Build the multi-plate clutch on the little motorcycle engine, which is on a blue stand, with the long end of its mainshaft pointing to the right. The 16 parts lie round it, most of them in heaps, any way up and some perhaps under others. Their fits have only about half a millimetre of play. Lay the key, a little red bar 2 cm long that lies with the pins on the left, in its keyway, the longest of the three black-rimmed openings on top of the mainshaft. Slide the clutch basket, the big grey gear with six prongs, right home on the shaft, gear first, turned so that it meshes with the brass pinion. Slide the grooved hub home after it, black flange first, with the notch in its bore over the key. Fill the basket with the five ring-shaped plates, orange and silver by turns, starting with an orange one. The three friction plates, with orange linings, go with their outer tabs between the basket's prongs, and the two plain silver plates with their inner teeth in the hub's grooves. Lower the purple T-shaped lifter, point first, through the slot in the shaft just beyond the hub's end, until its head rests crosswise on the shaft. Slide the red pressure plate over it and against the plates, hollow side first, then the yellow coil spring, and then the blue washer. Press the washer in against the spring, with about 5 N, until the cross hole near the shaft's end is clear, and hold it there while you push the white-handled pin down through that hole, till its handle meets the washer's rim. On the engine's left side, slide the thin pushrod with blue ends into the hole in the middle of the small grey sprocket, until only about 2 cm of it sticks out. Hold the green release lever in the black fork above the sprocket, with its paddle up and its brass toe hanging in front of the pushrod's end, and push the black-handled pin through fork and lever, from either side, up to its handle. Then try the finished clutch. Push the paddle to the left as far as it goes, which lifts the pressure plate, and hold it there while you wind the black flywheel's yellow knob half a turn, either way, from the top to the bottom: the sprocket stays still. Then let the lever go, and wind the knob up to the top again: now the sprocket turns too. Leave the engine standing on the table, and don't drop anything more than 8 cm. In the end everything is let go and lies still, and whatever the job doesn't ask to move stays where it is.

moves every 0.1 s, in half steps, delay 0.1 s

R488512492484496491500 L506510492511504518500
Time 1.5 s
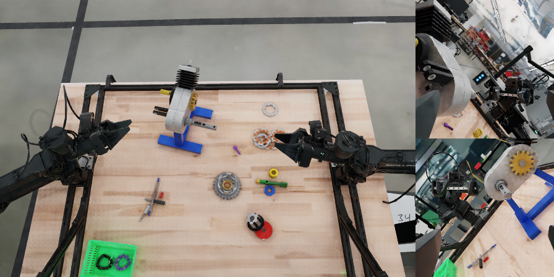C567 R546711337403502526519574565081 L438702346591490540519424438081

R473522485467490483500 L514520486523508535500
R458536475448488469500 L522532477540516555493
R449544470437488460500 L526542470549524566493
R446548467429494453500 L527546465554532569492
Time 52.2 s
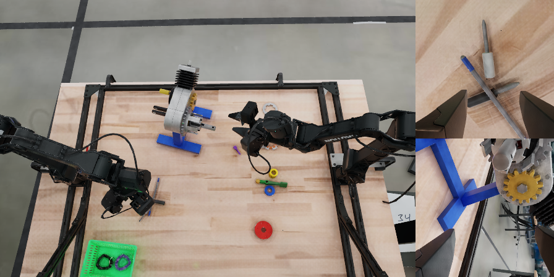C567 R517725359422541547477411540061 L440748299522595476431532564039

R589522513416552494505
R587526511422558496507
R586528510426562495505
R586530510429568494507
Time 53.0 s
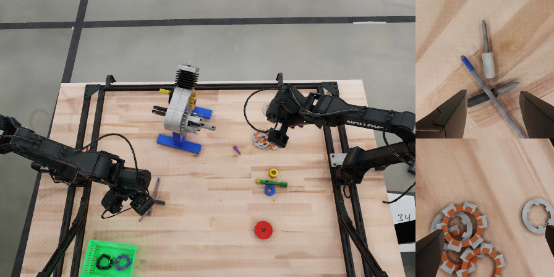C567 R552735365465589530545488588077 L440748299522595476431532564039

R540520505473540495500
R517510501487518497500
R507502501496506499500
R498500499
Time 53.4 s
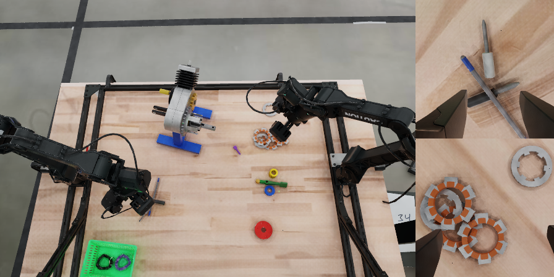C567 R559739365475594522565500576079 L440748299522595476431532564039

hold
hold
R503510497498488490500
R506520492493476481500
R508530488486458470500
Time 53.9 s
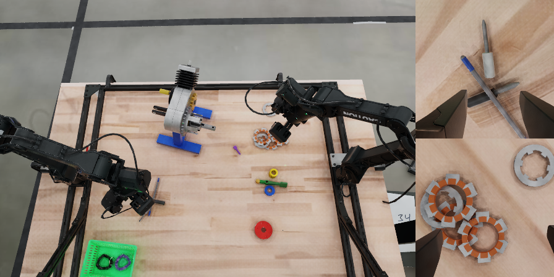C567 R559740365478595520561498579079 L440748299522595476431532564039

R509538484481446463500
R510538482479444463500
R510536485478448468500
R506526490483462477500
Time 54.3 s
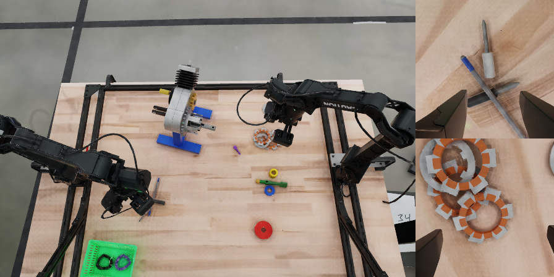C567 R561747362497600502529499596079 L440748299522595476431532564039

R504518493488476487500
R501508496494488495500
hold
hold
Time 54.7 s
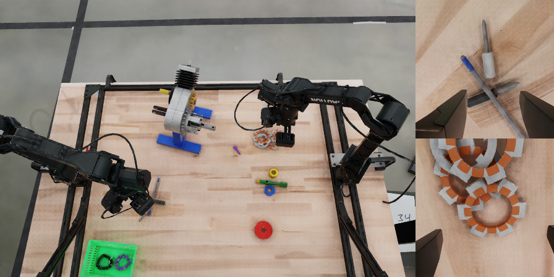C567 R561750361505600494514505599079 L440748299522595476431532564039

hold
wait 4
R502526501
R500550500
R503554497500502500500
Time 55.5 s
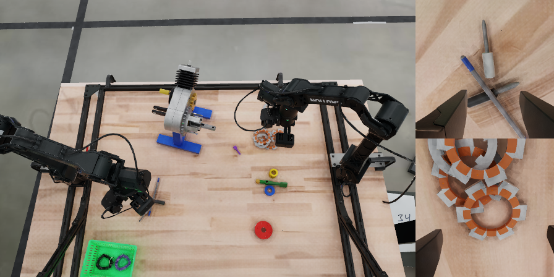C567 R561753361505600494514505599079 L440748299522595476431532564039

R503546497
R501530498
R501518498
R498506499
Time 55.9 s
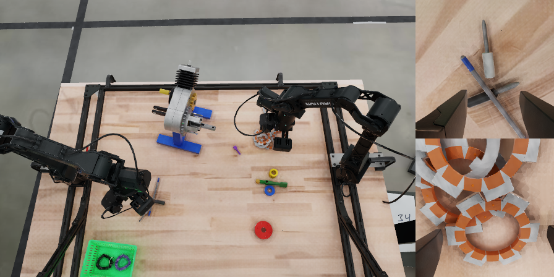C567 R561761361505600494515505599079 L440748299522595476431532564039

hold
R501502498500500500481
R503500500500500500481
R501500498500500500488
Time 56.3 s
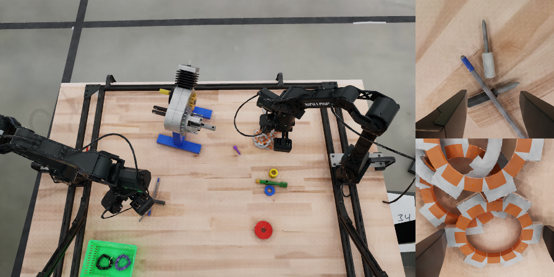C567 R562761360505600494515505599071 L440748299522595476431532564039

R501500498500500500491
R500500500500500500491
R500500500500500500491
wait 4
R496474499
R493446499503500503490
R461432493518502526490
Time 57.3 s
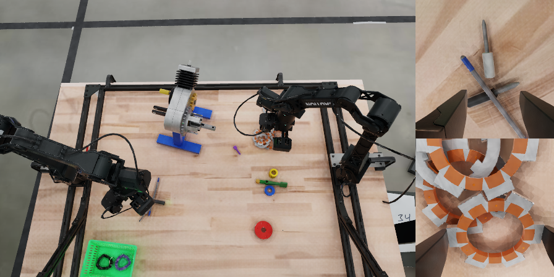C567 R561758360504600495515505599069 L440748299522595476431532564039

R434434491531504544490
R399436485539508565490
R385436484539508578490
R378434480534506587490
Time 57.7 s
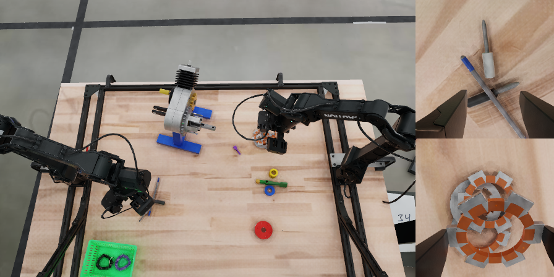C567 R546745358472595516519489598069 L440748299522595476431532564039

R381432483529504590490
R383432480519500592490
R386432479512498594490
R392438482507494587490
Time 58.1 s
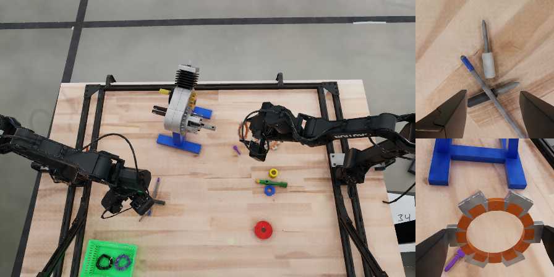C567 R522733355423556532530487595069 L440748299522595476431532564039

R401446484502492578490
R412466501500494550490
R419484512499496523490
R432498515
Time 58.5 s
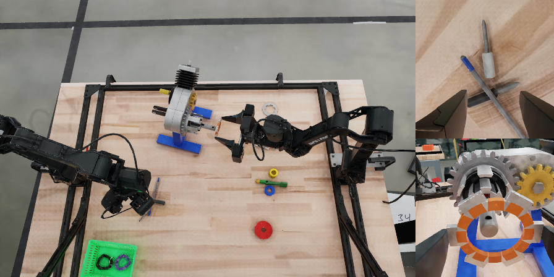C567 R502724353406515529529499596069 L440748299522595476431532564039

R445500516
R471498509
R490498502
hold
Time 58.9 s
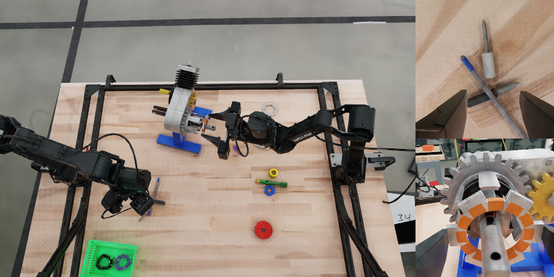C567 R493724356405515529529500596069 L440748299522595476431532564039

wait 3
R496502499
R493502499
R491502498
R491500498
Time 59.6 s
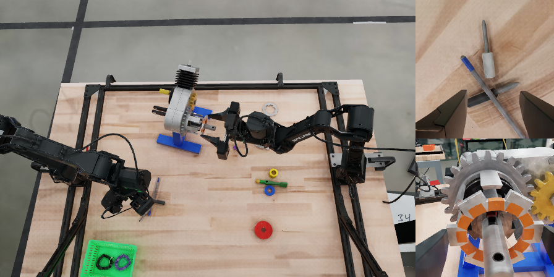C567 R492724356405515528529500596069 L440748299522595476431532564039

R490502502
R493500502
R496500502
R497500500
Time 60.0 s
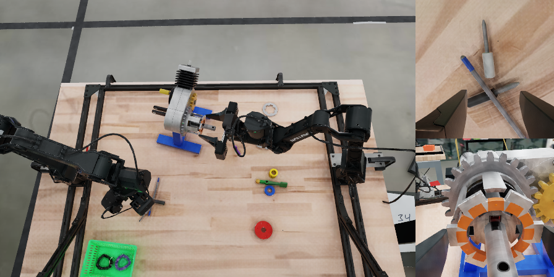C567 R491724356405515528528500596069 L440748299522595476431532564039

R496500499
R496500502
R496500502
R494502500
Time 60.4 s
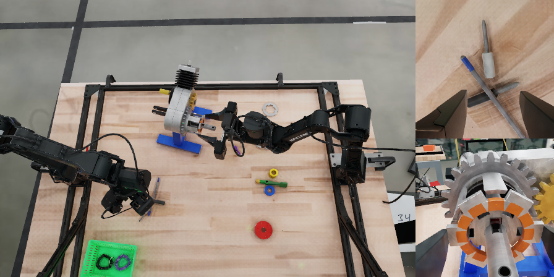C567 R490724356405515528528500596069 L440748299522595476431532564039

R494500500
R495502503
R492498504
R490500502
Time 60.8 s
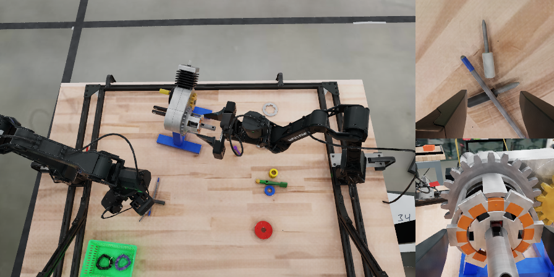C567 R489724356405515528528500596069 L440748299522595476431532564039

R490500502
R493500502
R493500502
R490500502
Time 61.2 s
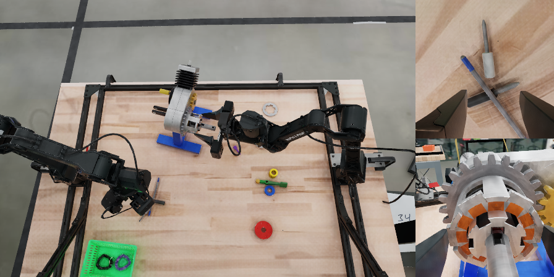C567 R487724357405515528529500596069 L440748299522595476431532564039

R492500501
hold
hold
hold
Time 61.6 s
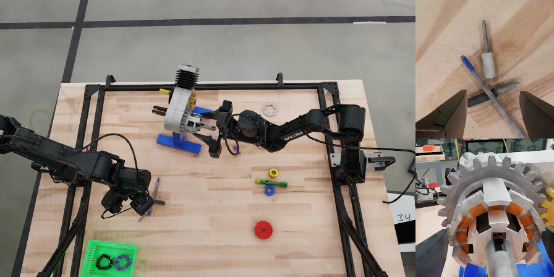C567 R486724357405515528529500596069 L440748299522595476431532564039

R500502500500498500514
R502502501500498500509
R502500501500500500506
hold
